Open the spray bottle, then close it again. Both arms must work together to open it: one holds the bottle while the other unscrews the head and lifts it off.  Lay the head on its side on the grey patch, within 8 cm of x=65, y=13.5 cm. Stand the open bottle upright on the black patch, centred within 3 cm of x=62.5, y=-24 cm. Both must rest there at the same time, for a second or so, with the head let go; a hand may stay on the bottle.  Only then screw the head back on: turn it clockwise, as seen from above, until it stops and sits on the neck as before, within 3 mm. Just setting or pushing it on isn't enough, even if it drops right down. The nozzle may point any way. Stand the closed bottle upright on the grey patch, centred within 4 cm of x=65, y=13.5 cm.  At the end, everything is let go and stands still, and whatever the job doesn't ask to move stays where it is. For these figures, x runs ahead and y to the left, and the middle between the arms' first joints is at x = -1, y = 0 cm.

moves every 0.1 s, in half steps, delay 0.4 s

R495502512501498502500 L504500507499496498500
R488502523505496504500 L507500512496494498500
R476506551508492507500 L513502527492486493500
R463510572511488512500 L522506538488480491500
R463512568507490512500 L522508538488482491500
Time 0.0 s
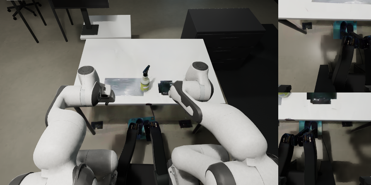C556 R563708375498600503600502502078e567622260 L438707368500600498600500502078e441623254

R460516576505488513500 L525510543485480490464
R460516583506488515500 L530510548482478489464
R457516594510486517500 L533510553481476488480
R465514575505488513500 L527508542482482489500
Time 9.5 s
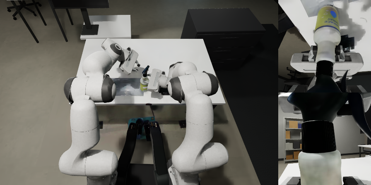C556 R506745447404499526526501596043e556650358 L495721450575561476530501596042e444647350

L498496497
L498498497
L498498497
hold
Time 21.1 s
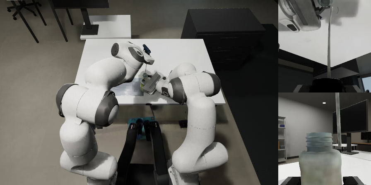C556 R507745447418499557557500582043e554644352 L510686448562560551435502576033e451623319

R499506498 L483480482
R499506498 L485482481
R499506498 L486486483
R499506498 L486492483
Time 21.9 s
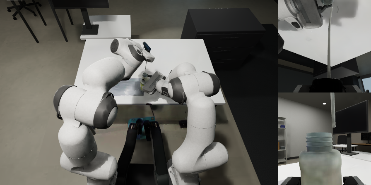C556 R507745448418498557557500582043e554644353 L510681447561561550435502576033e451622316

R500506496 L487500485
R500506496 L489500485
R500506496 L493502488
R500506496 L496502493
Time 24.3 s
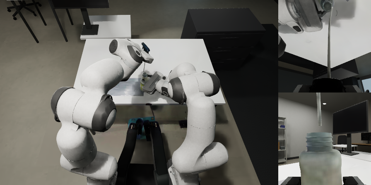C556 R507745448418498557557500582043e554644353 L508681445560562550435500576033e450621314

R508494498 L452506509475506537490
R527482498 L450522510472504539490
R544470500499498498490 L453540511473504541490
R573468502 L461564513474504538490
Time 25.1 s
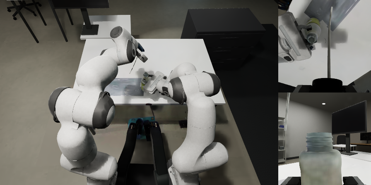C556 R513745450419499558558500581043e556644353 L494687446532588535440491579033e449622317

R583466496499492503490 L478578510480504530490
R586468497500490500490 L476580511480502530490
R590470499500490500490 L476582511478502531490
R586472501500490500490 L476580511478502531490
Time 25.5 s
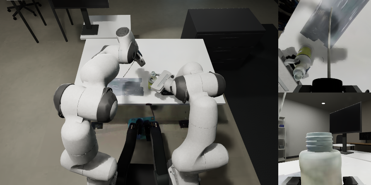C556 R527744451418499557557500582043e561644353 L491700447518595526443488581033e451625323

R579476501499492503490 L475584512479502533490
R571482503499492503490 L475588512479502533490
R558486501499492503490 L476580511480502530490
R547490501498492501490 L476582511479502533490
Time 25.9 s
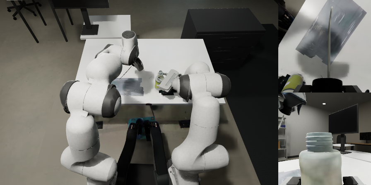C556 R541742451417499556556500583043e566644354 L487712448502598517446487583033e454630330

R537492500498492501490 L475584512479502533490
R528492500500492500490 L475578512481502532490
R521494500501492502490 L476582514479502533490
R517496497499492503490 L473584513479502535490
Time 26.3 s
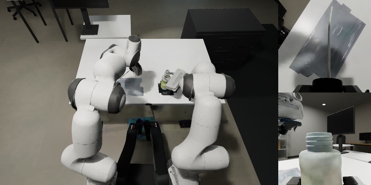C556 R550742452417499556556500583043e570645355 L483724448489599509450486585033e457634335

R514498497499492503490 L476578514481500532490
R510500497498492501490 L476582514481500532490
R505500497500494500490 L473584513480502534490
R502500496500494500490 L473578513479502533490
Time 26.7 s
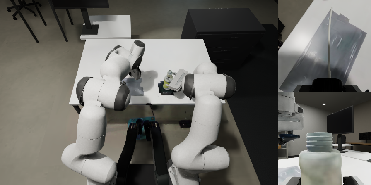C556 R554744453416499555555500584043e571647356 L479736449472596501454486588033e461642342

R502504496 L474582515480502534490
R502506496 L474586515480500534490
R501508495 L477578516481500532490
R501506495 L478584515483500531490
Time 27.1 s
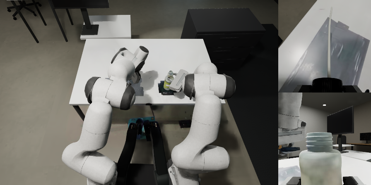C556 R555745453416498554554500584043e572649357 L475749449457590494458486590033e466652349

R501506495 L480586514484500528490
R501506495498496497490 L485568513487500521490
R501506495498496497490 L489562513490500515490
R501506495498496497490 L493558511493500511490
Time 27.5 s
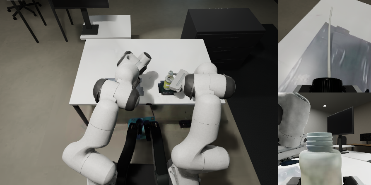C556 R555745453416497554554500584043e572649357 L471763450442580486461488591033e471665355

R501506495498496497490 L493548508495498507490
R501506495 L494542506496498505490
R501506495 L496530505496498505490
R501506495 L498518504
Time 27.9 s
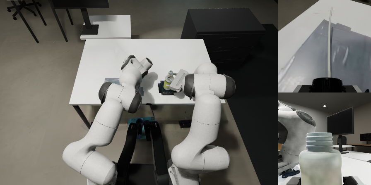C556 R555745453416497554554500584043e572649357 L470773451436576484463488592033e473676358

R501506495 L497508502497498502514
R501506495 L496508500497498502510
R501506495 L495508499497498502509
R501506495 L495508499
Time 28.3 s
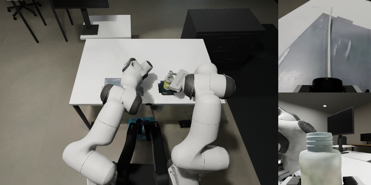C556 R555745453416497554554500584043e572649357 L470777452435574484463488592033e474680359

R501506495 L496506500
R501506495 L497504499
R501506495
R501506495 L500496500
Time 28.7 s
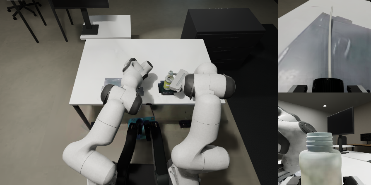C556 R555745453416497554554500584043e572649357 L470778452435574484464488592043e474681359

R501506495 L502490499
R501506495 L503476498
R501506495 L507464496
R501506495 L520452498
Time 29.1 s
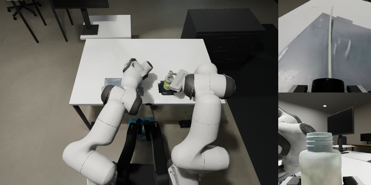C556 R555745453416497554554500584043e572649357 L470778452434573483463488592042e474682360

R501506495 L530442499
R501506495 L529450497
R501506495 L531458498
R501506495 L530468499495500496500
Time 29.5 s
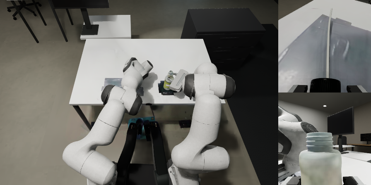C556 R555745453416497554554500584043e572649357 L470776453434573483463487592042e474682359

R501506495 L528474500494500494500
R501506495 L527480503494500494500
R501506495 L524486502496502493500
R501506495 L520494502496502493500
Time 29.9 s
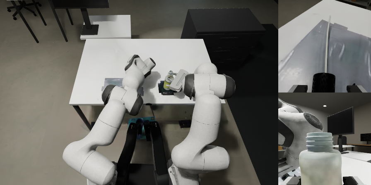C556 R555745453416497554554500584043e572649357 L475769453433572484463486592042e475682359

R501506495 L519498501494502494500
R501506495 L519498501494500494500
R501506495 L520496502494500494500
R501506495 L520496502495502496500
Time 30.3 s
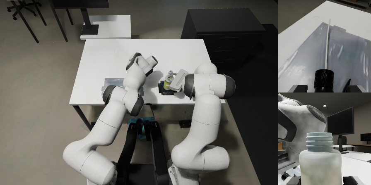C556 R555745453416497554554500584043e572649357 L478766454433573484462486592042e476682358

R501506495 L515498503497502495500
R501506495 L512502500496502493500
R501506495 L506502499494502494500
R501506495 L503502498494500494500
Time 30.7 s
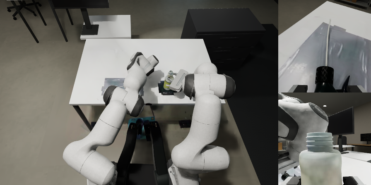C556 R555745453416497554554500584043e572649357 L480765455433572483462486592042e476684359

R501506495 L503502498494500494500
R501506495 L503502498496500493500
R501506495 L502502499497502495500
R501506495
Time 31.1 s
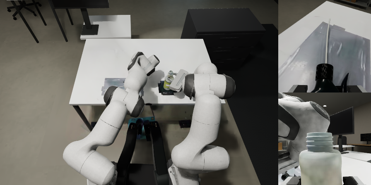C556 R555745453416497554554500584043e572649357 L481765455433572483462487592042e477685359

R501506495
R501506495
R501506495
R501506495
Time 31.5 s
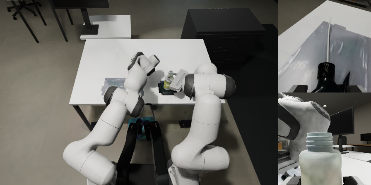C556 R555745453416497554554500584043e572649357 L481765455434573482463489592042e477685359

R501506495
R501506495
R501506495
R501506495
R501506495
R501506495
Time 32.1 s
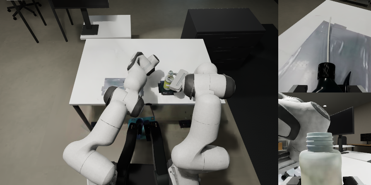C556 R555745453416497554554500584043e572649357 L481766455435574482463489592042e476685359

R501506495
R501506495
R501506495
R501506495
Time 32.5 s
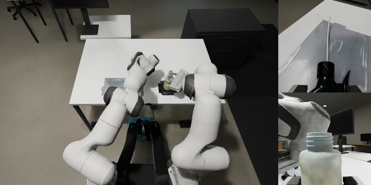C556 R555745453416497554554500584043e572649357 L481765455435574483463489592042e476685359

R501506495
R501506495
R501506495
R501506495
R501506495
R501506495
R501506495
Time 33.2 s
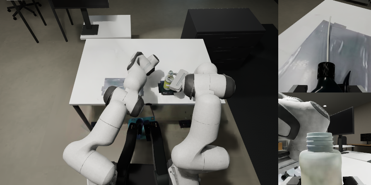C556 R555745453416497554554500584043e572649357 L481765455435574482463489592042e476685359

R501506495 L495504499
R501506495 L486508496
R501506495 L470518492501502502500
R501506495 L456526488501504502500
R501506495 L459520489
R501506495 L461522488
R501506495 L465518490
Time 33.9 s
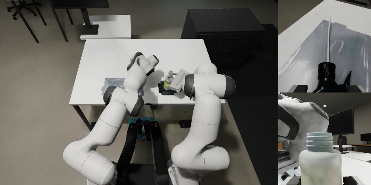C556 R555745453416497554554500584043e572649357 L479767454435574483464490593042e476683359

R501506495 L468518493
R501506495 L469518495502502503500
R501506495 L476510498
R501506495 L481508499
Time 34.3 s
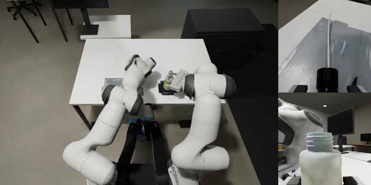C556 R555745453416497554554500584043e572649357 L475772452436575483465491593042e475680359

R501506495 L483508503
R501506495 L484510504
R500506493 L482512505
R501506495 L483512507
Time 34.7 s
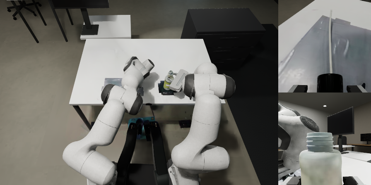C556 R555745453416497554554500584043e572649357 L472774451436575483466491594042e474679359

R501506495 L485514506
R501506495 L488512507
R501506495 L491510508
R501506495 L491510508
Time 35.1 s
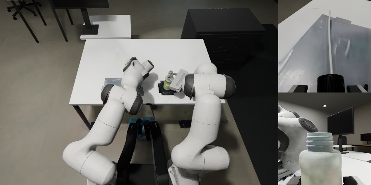C556 R555745453416497554554500584043e572649357 L472775451436575484466491594042e474679359

R501506495 L491508508
R501506495 L491508508
R501506495 L491508508
R501506495 L493508508
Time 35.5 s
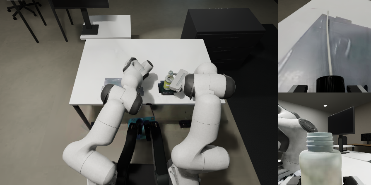C556 R555745453416498553553500584043e572649357 L471776451436575484466491594042e474679359

R501506495 L498504508
R501506495 L501500506
R501506495 L504498507
R501506495 L504496507
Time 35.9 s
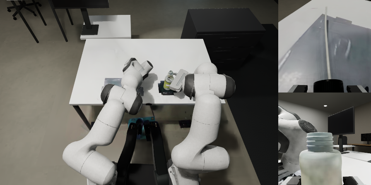C556 R555745453416498553553500584043e572649357 L470777451435574484465490593042e474680359

R501506495 L505498504
R501506495
R501506495
R501506495
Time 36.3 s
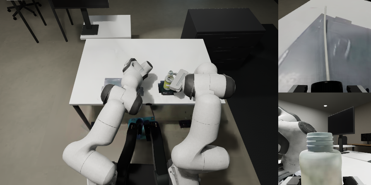C556 R555745453416498553553500585043e573649357 L470777452435574484466489593042e474681359

R501506495
R501506495
R501506495
R501506495
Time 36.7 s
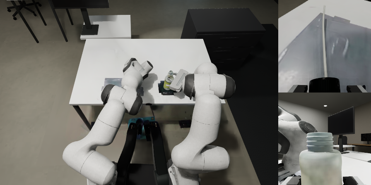C556 R555745453416498553553500585043e573649357 L470777452434574485466489593042e474681359

R501506495 L499498498500500500460
R501506495 L499498498500500500460
R501506495 L499498498500500500467
R501506495 L501498497500500500467
R501506495 L501498497500500500467
R501506495 L499490498
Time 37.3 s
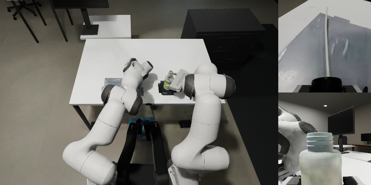C556 R555745453416498553553500585043e573649357 L470777452434574485466489593033e474681359

R501506495 L499482498
R497500495 L498458497502498496490
R494492494497496499490 L498436497504496491490
R481482495497494499490 L496410493509494483490
R467472494497492499490 L493396488512492477490
R462466494497492499490 L492404482513492474490
R440464495497492499490 L492408477516490468490
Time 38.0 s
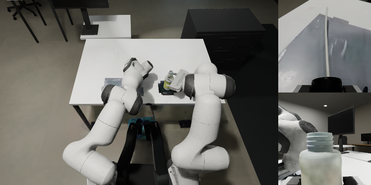C556 R555745453415498553553500585043e572649357 L470775453434574486466487593033e474678358

R425460497499492498490 L490412474519488464490
R416460498499492498490 L490416471520488463490
R407460498499494498490 L492414470522488462490
R405462499499494498490 L494410469522490462490
